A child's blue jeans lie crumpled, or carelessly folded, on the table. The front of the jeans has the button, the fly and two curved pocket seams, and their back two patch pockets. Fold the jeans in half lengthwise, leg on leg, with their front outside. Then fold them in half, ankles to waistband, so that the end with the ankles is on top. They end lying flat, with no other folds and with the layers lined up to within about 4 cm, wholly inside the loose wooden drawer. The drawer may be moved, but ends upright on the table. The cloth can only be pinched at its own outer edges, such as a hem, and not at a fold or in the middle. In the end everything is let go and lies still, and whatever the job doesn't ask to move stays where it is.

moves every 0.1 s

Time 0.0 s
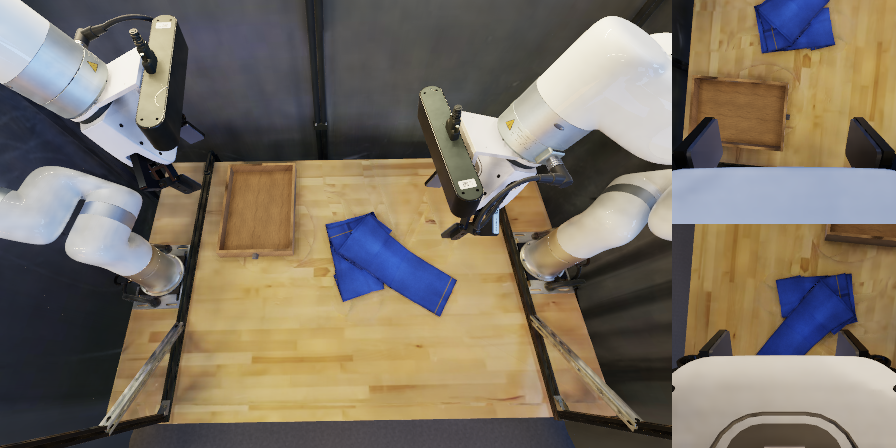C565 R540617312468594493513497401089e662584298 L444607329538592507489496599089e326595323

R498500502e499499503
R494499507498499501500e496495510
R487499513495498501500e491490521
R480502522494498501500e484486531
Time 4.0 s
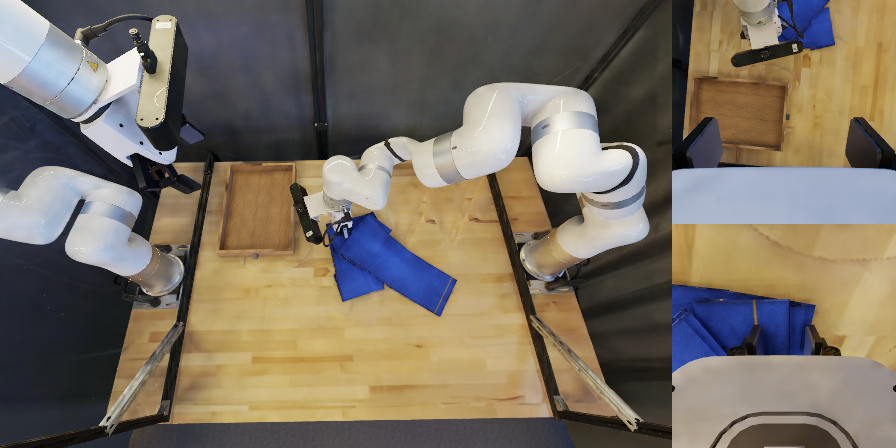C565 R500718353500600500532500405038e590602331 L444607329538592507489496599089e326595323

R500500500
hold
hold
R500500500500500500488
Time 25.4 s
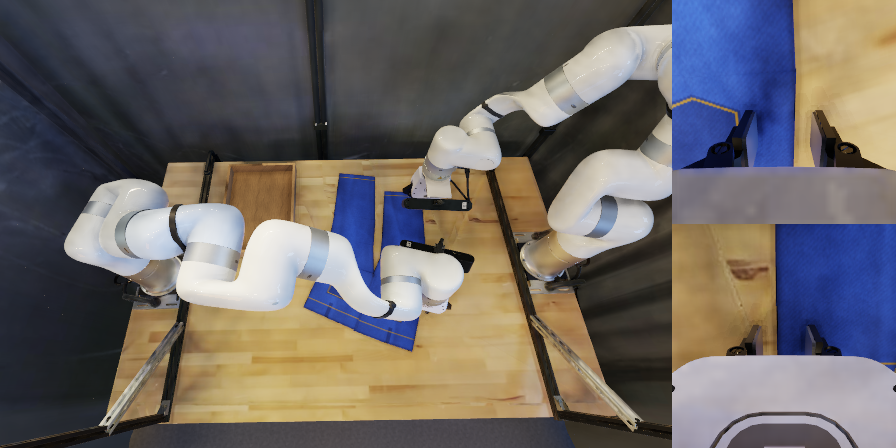C565 R565719374500600500600500495039e640584360 L554719294506600500404506528041e447628305

R500502500 L500502500
R500503499 L500503500
R500502500 L500502500
R500502500 L500502500
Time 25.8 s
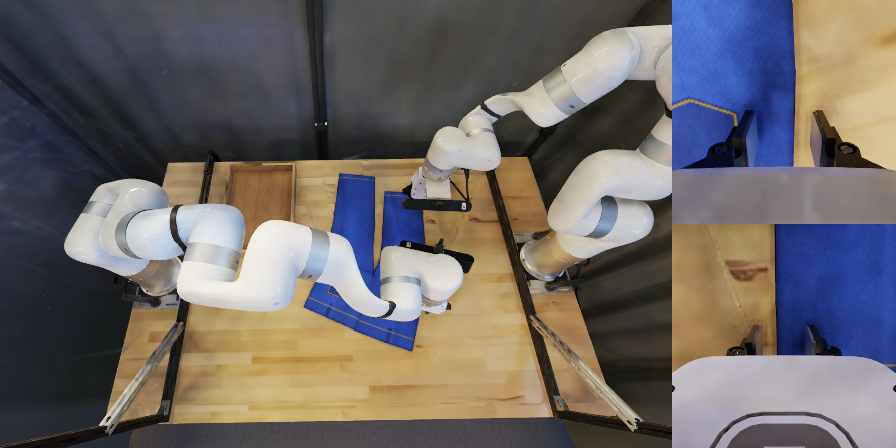C565 R565720374500600500600500495039e639584360 L554719294506600500404506528041e447628305

R500503500 L500503500
R501504499 L500504500
R500500500 L500500500
L500500500
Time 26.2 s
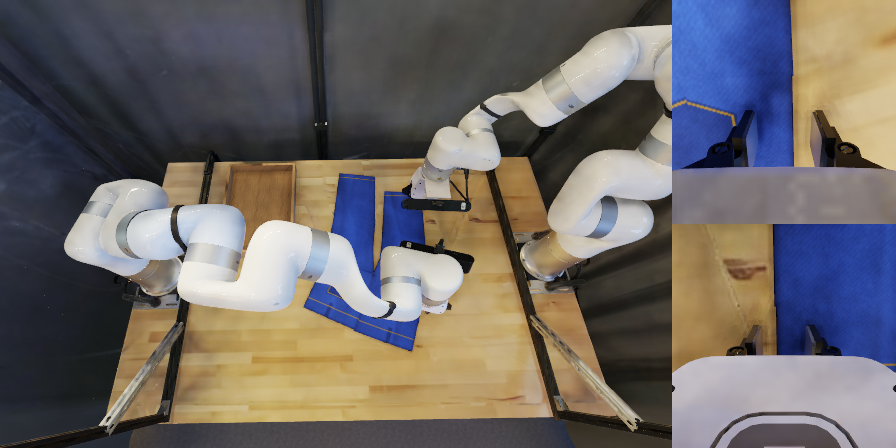C565 R565720374500600500600500495039e639585360 L554720294506600500404506528041e447628305

hold
hold
R500499500500500500489 L500501500500500500487
R500499500500500500489 L500500500500500500487
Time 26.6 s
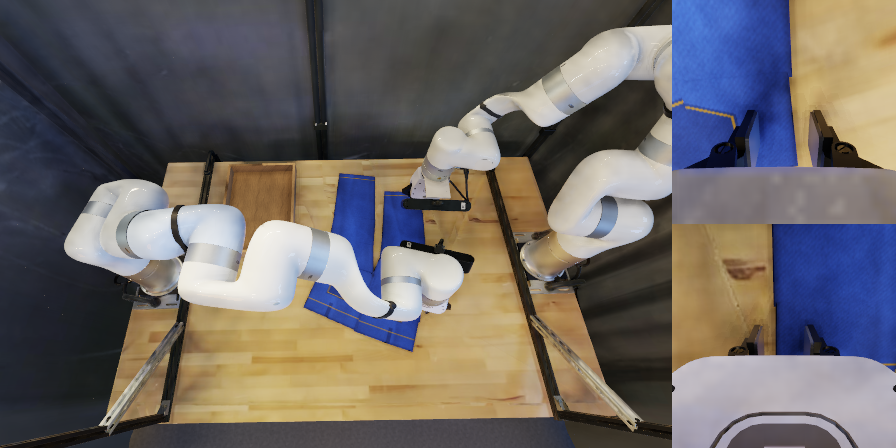C565 R565720374500600500600500495034e639585360 L554719294506600500404506528035e447628305

R501499500500500500464 L500500500500500500462
R501500500500500500469 L500501500500500500468
R500500499500500500480 L499501500500500500480
R499499498500499500489 L500500500500500500489
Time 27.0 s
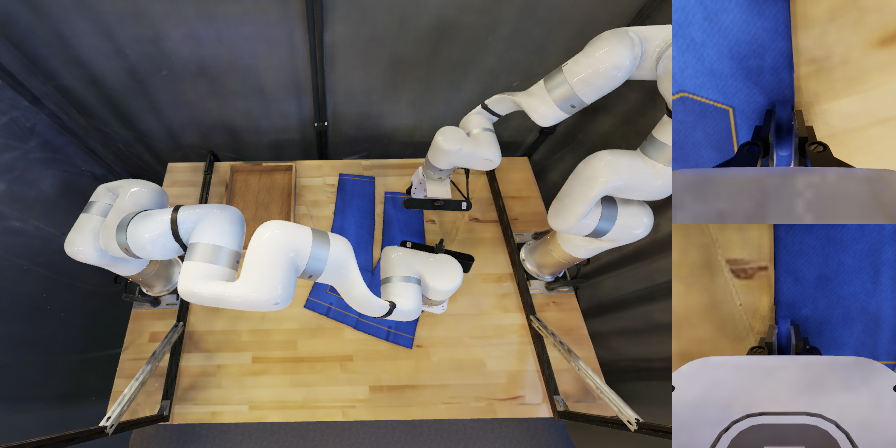C565 R565719374500600500600500495012e640584360 L554720294506600500404506528012e447628305

R501499500500500500489 L499500500500500500489
R501499500500500500489 L500500500500500500489
hold
hold
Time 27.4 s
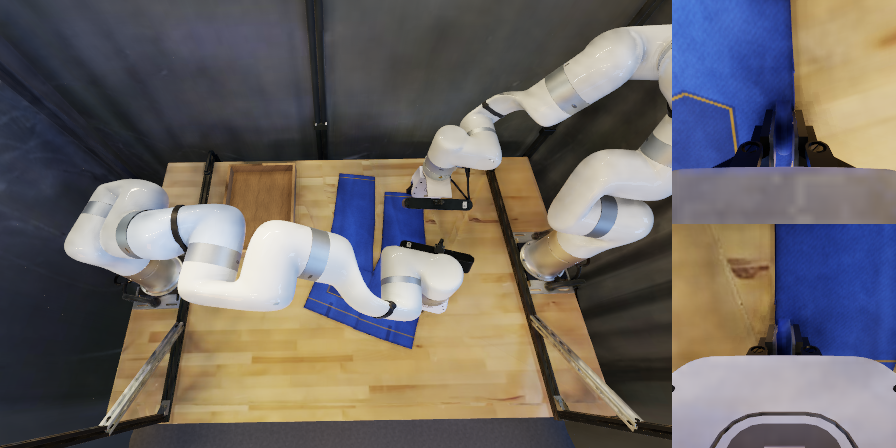C565 R565719374500600500600500495012e640584359 L554720294506600500404506528012e447628305

hold
hold
R498488501 L498486501
R496475501 L495472502
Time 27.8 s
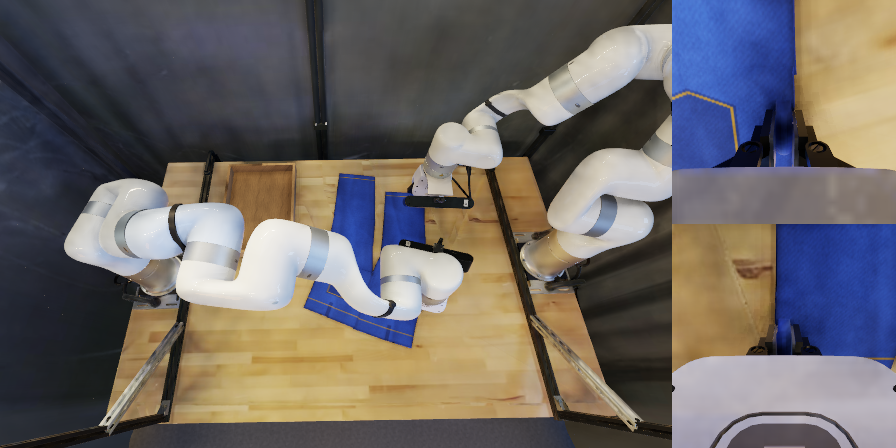C565 R566716375501600498600499494012e641583358 L553717294505600500404505528012e446625305

R486464503501500499490 L490459504
R480458504501500497490 L484454506499501497490
R471455507500500498490 L476454510498501497490
R466456508500500497490 L469454513498500498490
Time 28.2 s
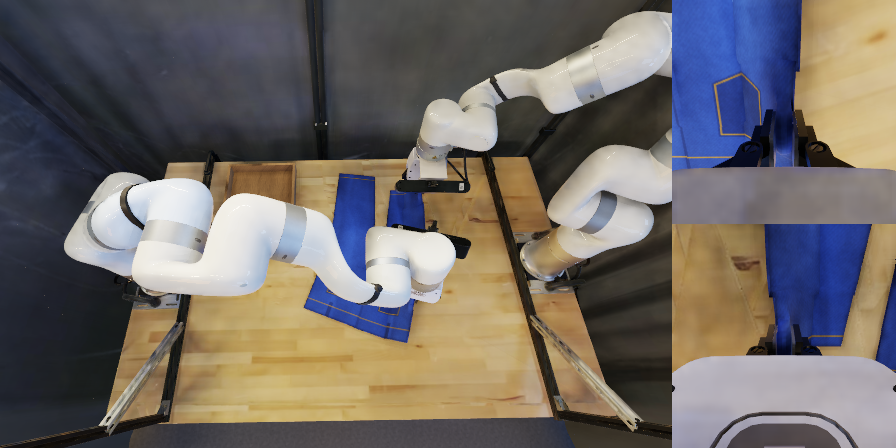C565 R559699376507600498600493493012e642581354 L545700297508600498405509529012e437607306

R463458510499500496490 L465457514498501498490
R462461512499501496490 L463461515498501497490
R461463515499502496490 L461461516498500495490
R460463515498502495490 L459461517497501494490
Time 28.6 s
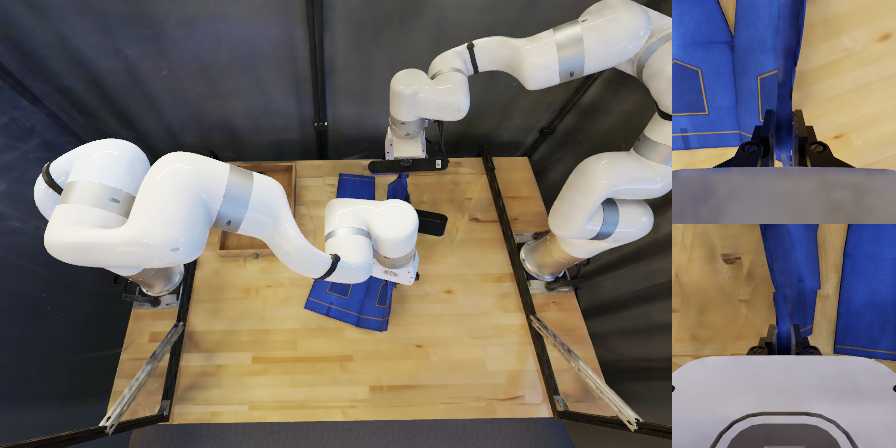C565 R544683380516599496598483493012e634585360 L530684303514599495406515531012e420590310

R470478512498502497490 L469476513498501495490
R479494510499502499490 L481490508499499496490
R488501506499501497490 L484500504499500498490
R486500504499501498490 L485499505499501498490
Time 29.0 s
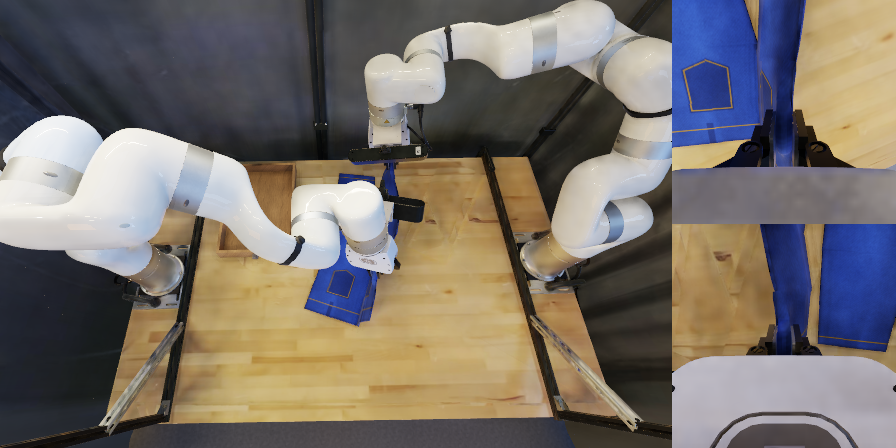C565 R536680383521598495597479492012e625591367 L522680307519598493407521531012e409582313

R486499505499501498490 L487498506499500497490
R487500505 L487498506499500497490
R491500503499501499490 L490499503
R493503503 L492502503499500499490
